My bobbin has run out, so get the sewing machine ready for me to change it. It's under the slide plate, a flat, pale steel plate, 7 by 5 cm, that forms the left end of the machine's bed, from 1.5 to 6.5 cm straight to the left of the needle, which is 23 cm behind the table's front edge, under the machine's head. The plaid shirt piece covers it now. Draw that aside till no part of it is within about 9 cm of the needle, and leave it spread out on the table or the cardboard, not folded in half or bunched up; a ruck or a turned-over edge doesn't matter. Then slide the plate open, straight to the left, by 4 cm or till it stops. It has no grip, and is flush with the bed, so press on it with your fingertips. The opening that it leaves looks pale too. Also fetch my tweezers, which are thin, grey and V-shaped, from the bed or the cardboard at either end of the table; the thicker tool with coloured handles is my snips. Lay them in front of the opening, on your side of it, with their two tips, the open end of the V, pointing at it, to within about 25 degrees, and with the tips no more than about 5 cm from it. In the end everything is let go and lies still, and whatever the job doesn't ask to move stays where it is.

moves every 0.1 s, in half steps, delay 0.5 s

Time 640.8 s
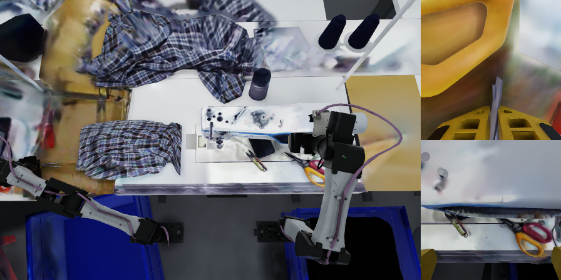C571 R573709319499588548600500501094 L309779317477588542493456589005

L517428481
L513410479
L505392480504500506496
L489394489507500512496
L482398497509500518496
L474400501511502521496
L474408501513502521496
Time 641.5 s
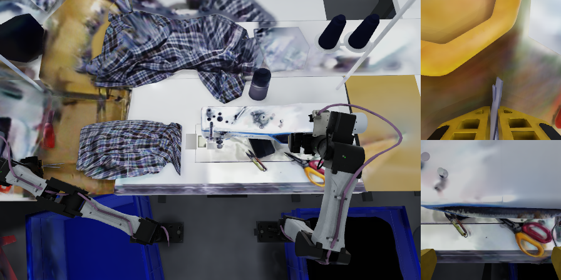C571 R573709319499588548600500501094 L315778315485592536489462592005

L472408503513502521496
L470408505513502523496
L472410503513500521496
L476418503513500519496
L480436503511500515496
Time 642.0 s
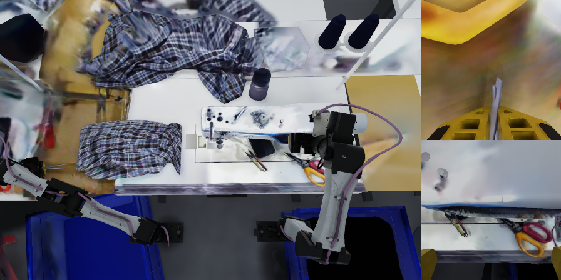C571 R573709319499588548600500501094 L317777314489593534487465593005

L486464503506500510496
L494492504
L500512502
L504516502
L502516502
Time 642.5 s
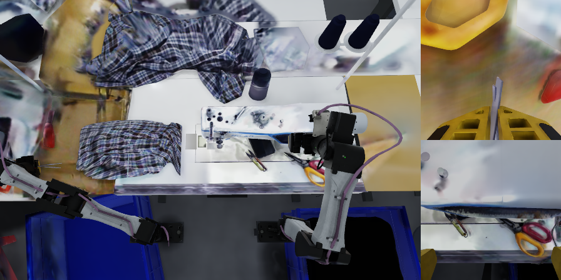C571 R573709319499588548600500501094 L313766314481590538491459591005

L504516500
L502516500
L502516500
L504516500
L502516500
L502516500
L518514499498512496496
L532508498496522498496
L550502496494536498496
L564492495494546498496
L570468495496554502496
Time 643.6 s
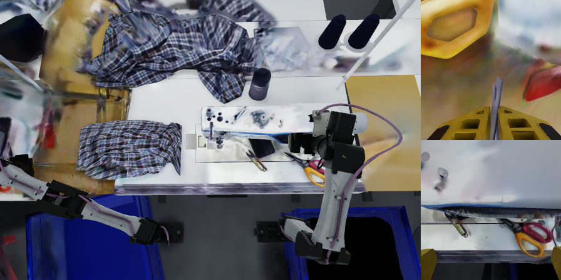C571 R573709319499588548600500501094 L312764314479589540492458590005

L574452496496558504496
L580446496498560506496
L586450494498560504496
L592458498496560502496
L590462500496562502496
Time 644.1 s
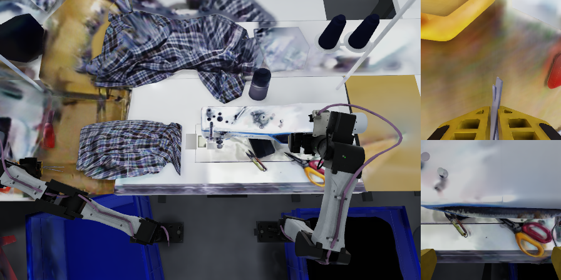C571 R573709319499588548600500501094 L319771313491592539507462592005

L588466500496562502496
L588466498498562502496
L588466494498560502496
L588466494498560502496
L588466494496560502496
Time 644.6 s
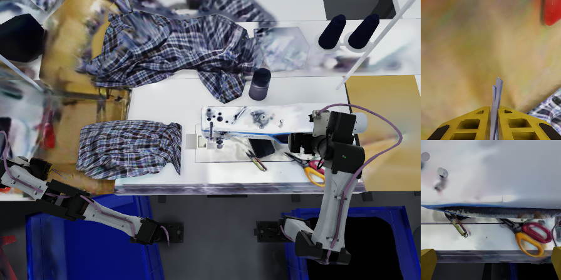C571 R573709319499588548600500501094 L333768311506593536542465584005

L588468492494560502496
L586470488494560502496
L585470484492560504496
L583470482492560504496
L585472482492560504496
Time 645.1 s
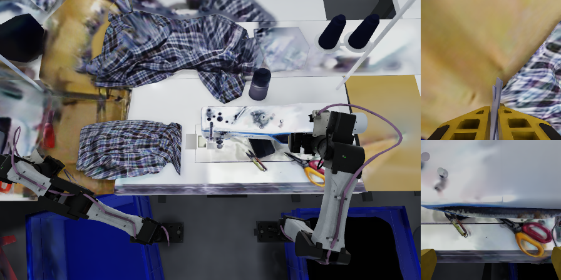C571 R573709319499588548600500501094 L345767311516593531566466567005

L583472482492560504496
L583474480490560504496
L581474478490558504496
L581474476490558504496
L581474474490558504496
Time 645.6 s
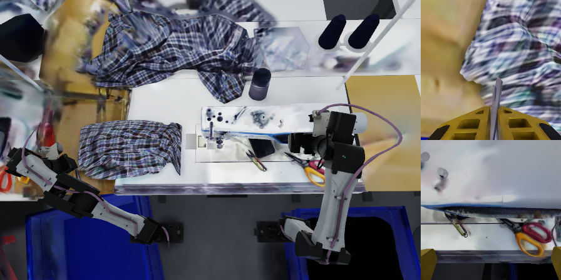C571 R573709319499588548600500501094 L358766312525594521586468540005

L579476472490558504496
L579476472490558504496
L579476472488558505496
L577478470488558505496
L577478468488556505496
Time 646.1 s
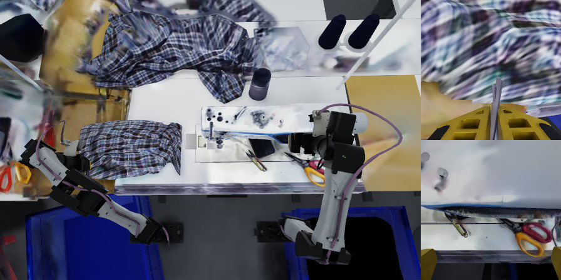C571 R573709319499588548600500501094 L373765311528596506596472504005

L574480466490556506496
L572480466490556506496
L571480469490556508496
L567482471492556508496
L565484471492556510496
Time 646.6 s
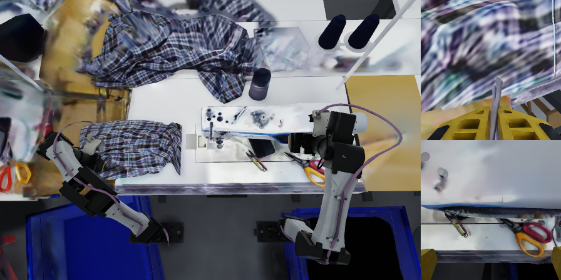C571 R573709319499588548600500501094 L387764310525597492592474471005

L565484469492554510496
L563484469492554510496
L563486469492554510496
L560488467492554510496
L560490467492554510496
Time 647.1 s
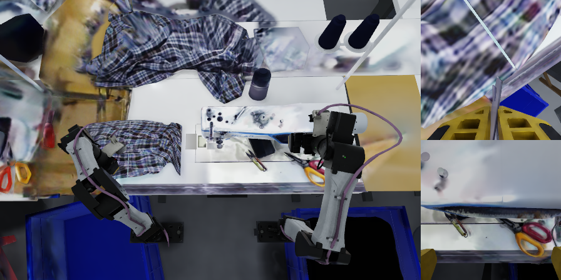C571 R573709319499588548600500501094 L400763308516597481577476441005

L558490467495554512496
L556490467495552512496
L556492467495552512496
L556492467495552512496
L556494467495552512496
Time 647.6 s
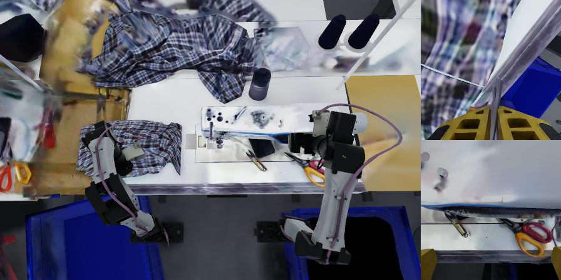C571 R573709319499588548600500501094 L412763306504597475555477420005

L554494465495552512496
L552496467497550512496
L550498468497550512496
L551498470497550512496
L551500472497550512496
